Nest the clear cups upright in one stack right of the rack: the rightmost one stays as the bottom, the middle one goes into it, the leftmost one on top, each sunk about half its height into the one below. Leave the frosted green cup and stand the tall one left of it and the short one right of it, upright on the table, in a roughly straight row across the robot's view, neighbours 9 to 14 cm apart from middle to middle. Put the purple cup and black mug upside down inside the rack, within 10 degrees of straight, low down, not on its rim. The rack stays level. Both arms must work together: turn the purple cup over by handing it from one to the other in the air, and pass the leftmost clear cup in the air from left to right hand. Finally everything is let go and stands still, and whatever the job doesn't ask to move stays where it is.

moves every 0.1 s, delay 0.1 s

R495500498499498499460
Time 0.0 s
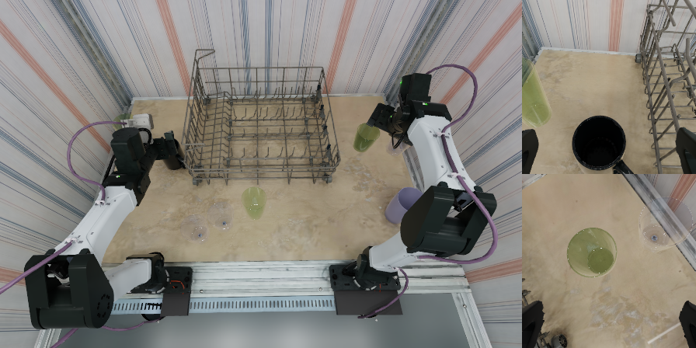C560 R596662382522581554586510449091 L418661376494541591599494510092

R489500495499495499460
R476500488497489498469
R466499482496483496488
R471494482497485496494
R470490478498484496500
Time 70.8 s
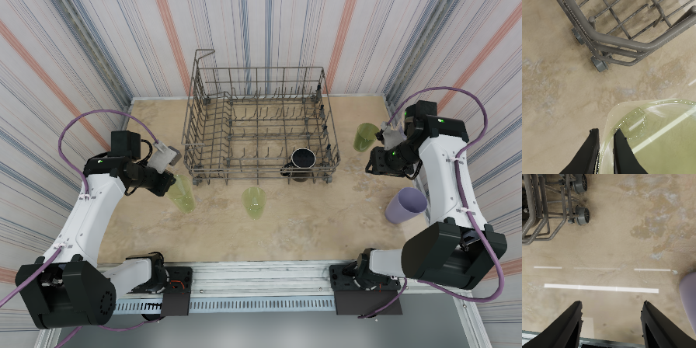C560 R579668345484596522599517499040 L432678344527589538585497447010

R524496482515492497500 L536493483501514495491
R524496481516492495500 L536493486501513495491
R523497482516492494500 L536492490502513495491
R522497483515493494500 L535491493502512495491
R518496486514493494500 L531492497502509495491
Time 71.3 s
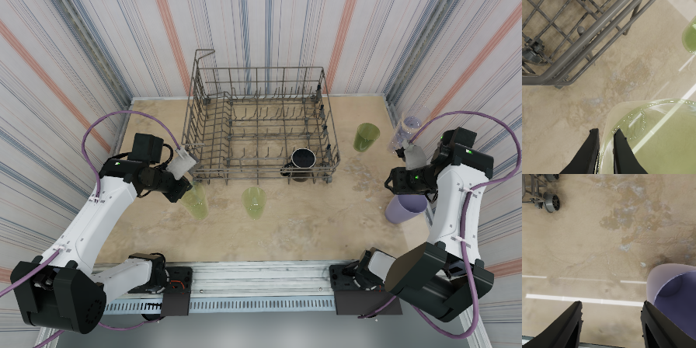C560 R592671335488593533599512504040 L445679340534589531572497431010

R513496490513493494500 L527493500501507495491
R510496492512494495500 L524492502501505496491
R507494495511495495500 L520490503501503496491
R505493497510495496500 L518488503502502496491
R503492499509496497500 L514486505503501496491
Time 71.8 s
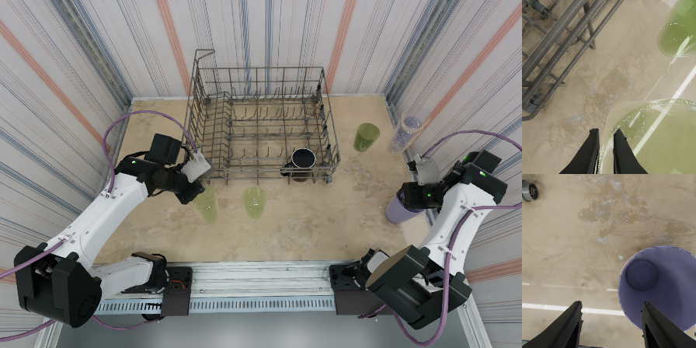C560 R599672329492591541600505507040 L453681338538589526563496423010

R502493499508497497500 L513484505503500496491
R502493498508497497500 L513484506503500496491
R502493498508498497500 L514484506503500496491
R502493498508498497500 L514483507503501496491
R499492500507498498500 L511482507504500496491
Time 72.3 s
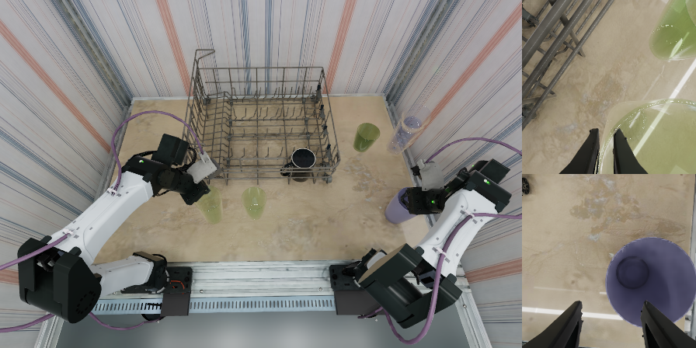C560 R601673327495590544600501509040 L457682338538589524560495420010

R498492502506498499500 L508481507504499496491
R497491503506499500500 L507481506504498496491
R497491503506499500500 L506482505503498496491
R497492503506500500500 L506481505503498496491
R496492503505500500500 L506481505503498495491
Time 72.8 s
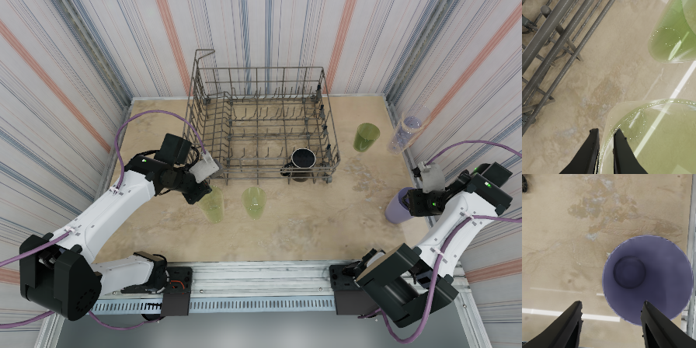C560 R602673326495589546599500510040 L458682339539589524560496420010

R497493503505500500500 L505484503502499496491
R498495502503500500500 L503491500501499497491
R499498501 L502494497
L502496497
L502496497
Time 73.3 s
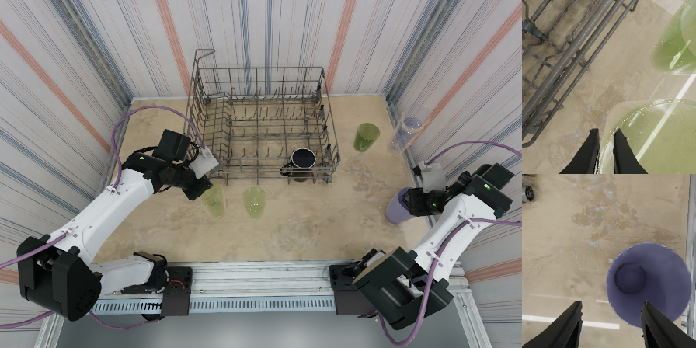C560 R601671327495587549599500511040 L459679341540588527562497421010

L502498497
L501499497
L501500498
hold
hold
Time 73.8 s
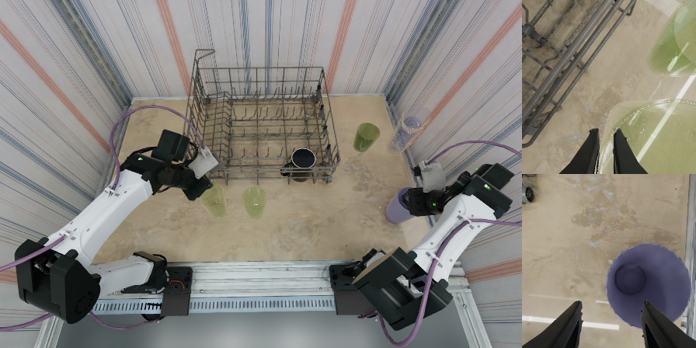C560 R601671327495587549599499511040 L459678340541587528561496421010

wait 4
R500504503 L500502500
R499509505 L500504500
R498519511 L499510500
R498526516 L499515500
R500528517 L499521500
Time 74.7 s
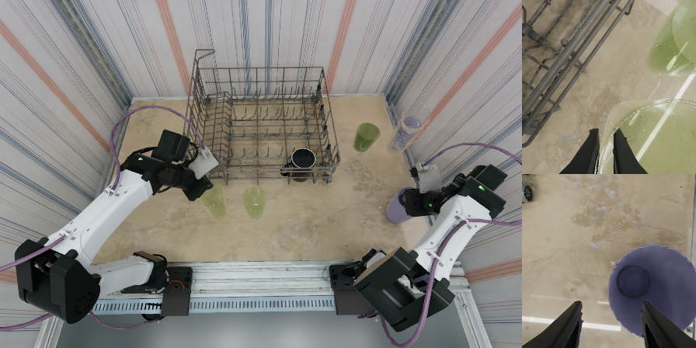C560 R599677329493587549599501512040 L459678340541587527561496421010

R505527516500503498500 L499525500
R508524513500503498500 L500521502
R509523510500503498500 L500517503
R508519508500502498500 L501512503
R506515506 L500512502
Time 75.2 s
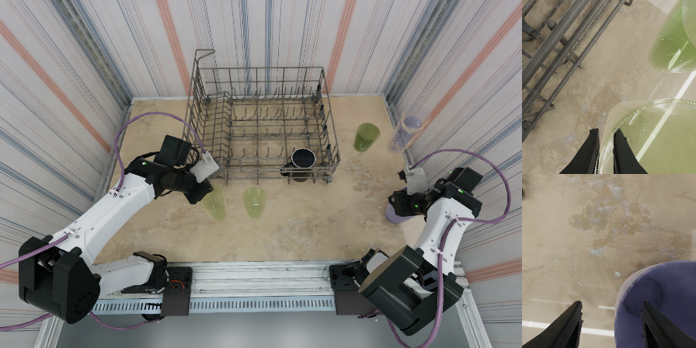C560 R599686332493586550599501511040 L459683340541587527561496421010

R505508505 L500511501
R505505504 L499511500
R504504503 L499511500
R503505501497501499500 L499512500
R502505501497501500500 L499509500
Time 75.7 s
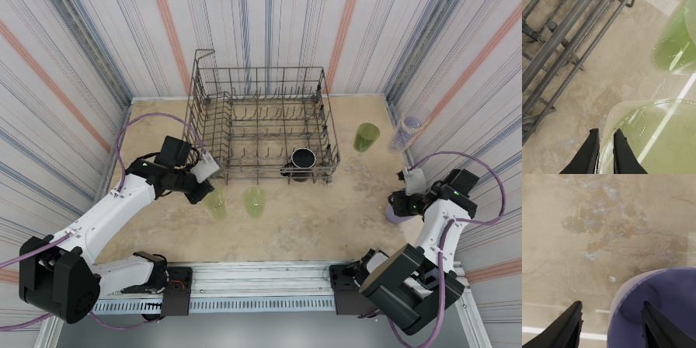C560 R599687334495586552599500511040 L459683340541587528561496421010

R502505500497501500500 L500506501
R502504500 L500504501499500500522
R502502500 L500503501499500500522
L499503500499500501518
L499503499
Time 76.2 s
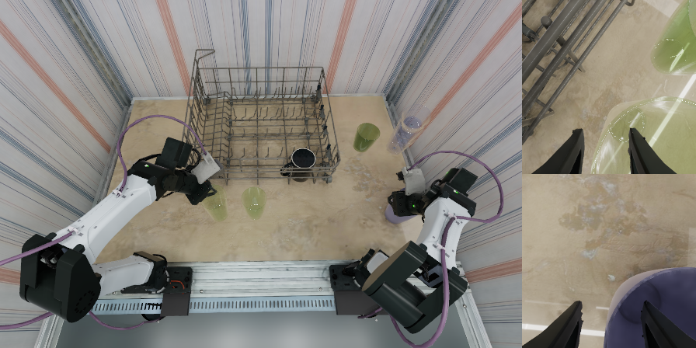C560 R600689334495587549599500510040 L460685340542586528561496421030

L498502498
L498502499
R500499500500500500460 L498496499
R500499500500500500460 L498491498
R500494500500500500484 L498478498500500500500
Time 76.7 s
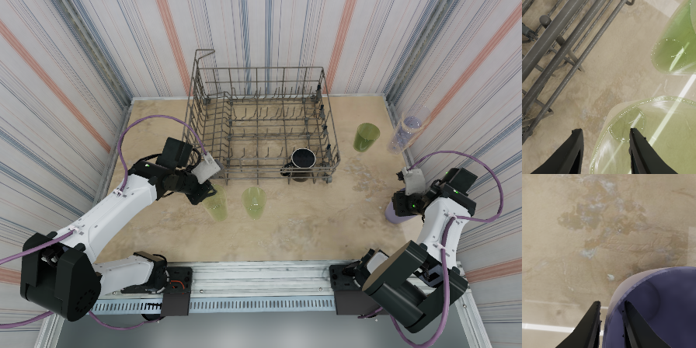C560 R600689334495587549600500510012 L460685340542587527561496421031

R499489500500500500493 L499465498
R495478501500500502493 L503458497502500495500
R491467502500501504493 L506459493503500491500
R478465504499502510493 L508467487503499486500
R465470503498503517493 L510469487504498482500
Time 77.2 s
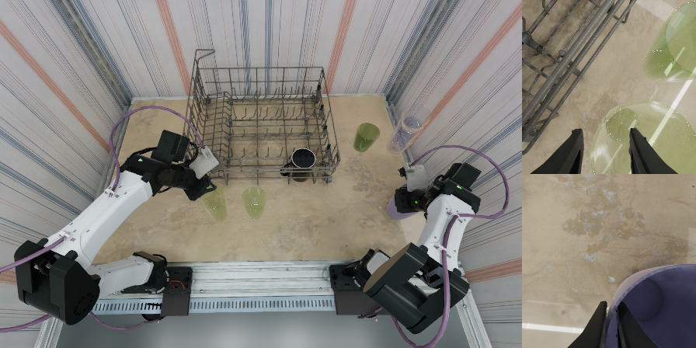C560 R599683335495587550600500510008 L461676340546584528560494420031

R468482499497503516493 L508477491503498486500
R464485499496504520493 L509483492502498485540
R459484501497505523493 L511484494502498484540
R462483503498504521493 L509485495503498485540
R460481504498505523493 L510481496505498483521
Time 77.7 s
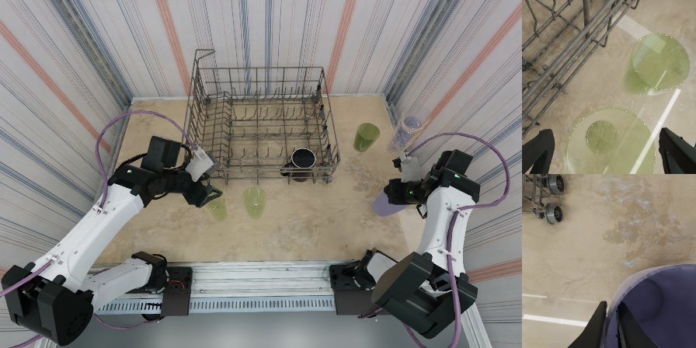C560 R588678337481587546598518507008 L464671336558575530560486421075

R457479505497505524493 L512480497505498481511
R462480505497504521493 L510483498504498484500
R460479505497505523493 L511481498504498483500
R459478504496506525493 L512479498504498481500
R464479504497505522493 L509481498504498484500
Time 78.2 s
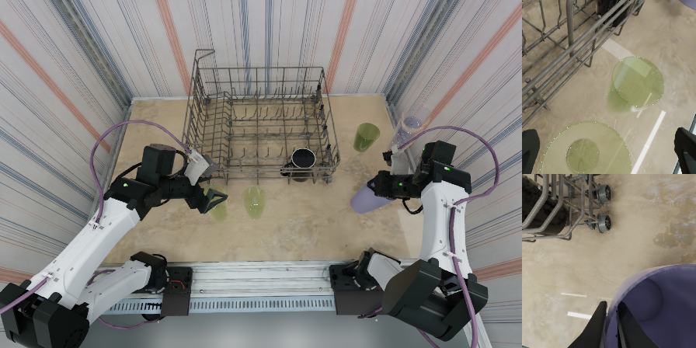C560 R573674339463582544591541500008 L468668333571562533558476422090

R461476504497504524493 L510478497504498483500
R459474506496504525493 L511475497504498481500
R465476505497503522493 L509478497503498483500
R463473507498503523493 L511476495503499482500
R461471509498503525493 L513473494503499481500
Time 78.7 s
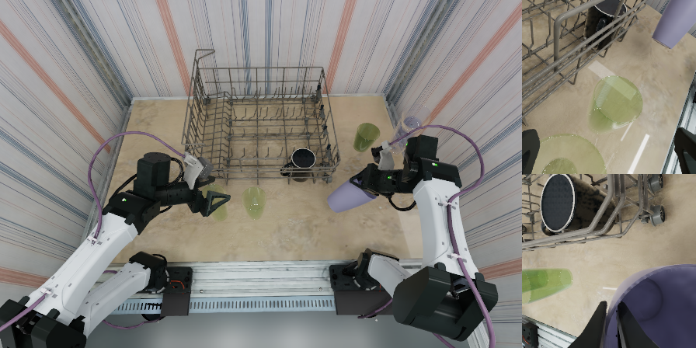C560 R561670340447575540580559494008 L470665332579550536556466424090

R468473509500503521493 L510476494503500484500
R465470508499502523493 L511472494502500482500
R463468508498502525493 L512469494502500480500
R470472506499501521493 L511475494502501484500
R467469505498500523493 L512471494502501482500
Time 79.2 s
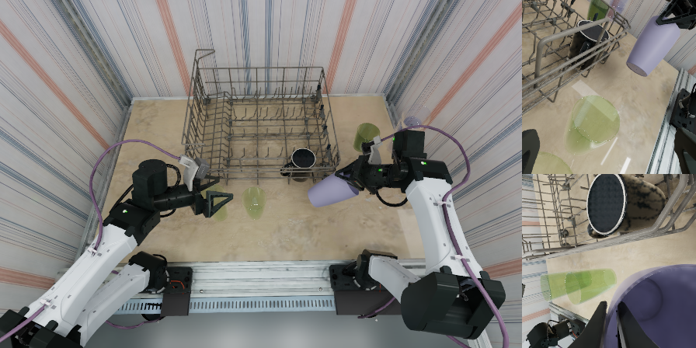C560 R548664342433564538564576487008 L474660329586535537550455426090

R465467504496500525493 L514468495502501481500
R461462504494499528493 L516467496500501478500
R459460502493498530493 L518464498500501477500
R464460501492498530493 L518463502500499477500
R469461500493497527493 L517466504500499479500
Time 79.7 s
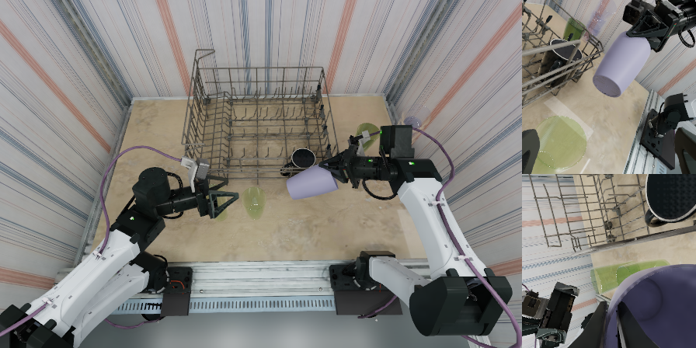C560 R534655344417545533539589477008 L481653326593515532535441427090

R475463499495496523493 L513470508500497482500
R480465498497495520493 L509474510500495485500
R483470496497495517493 L507475510500494486500
R486474495498495515493 L505477509501494487500
R488477494499495512493 L504479509501494489500
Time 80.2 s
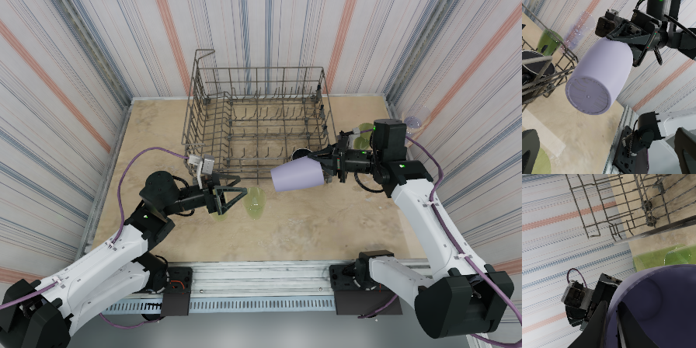C560 R526647345409529529520593468008 L487649327595504530525432431090

R490479494500495510493 L502482509502495490500
R492481494501495509493 L501483508502495492500
R493482494501495508493 L501484507502495492500
R493484494501495508493 L503484506501495491500
R493484493501495507493 L503485507501495491500
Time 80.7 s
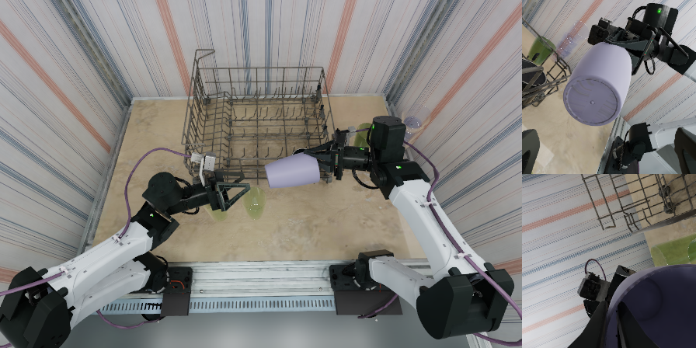C560 R524643345406523527513593465008 L489647328595499530521429433090

R494487494502495506493 L501487507501495493500
R496489494503496505493 L498487507502494494500
R498491495503496503493 L497487506503495495500
R498493494503496503493 L497489505503495496500
R498493494504496502493 L497490505503495496500
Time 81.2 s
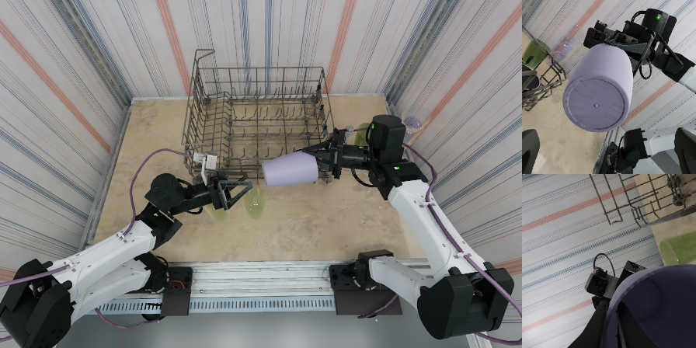C560 R523641345405520525509593463008 L490646328595496531518427434090

R498493495504496502493 L497491505503495496500
R499494496503497502493 L497492504503496497500
R499495497503498501493 L498494503502497498500
R500497498 L498496502
R500498498 L499497500
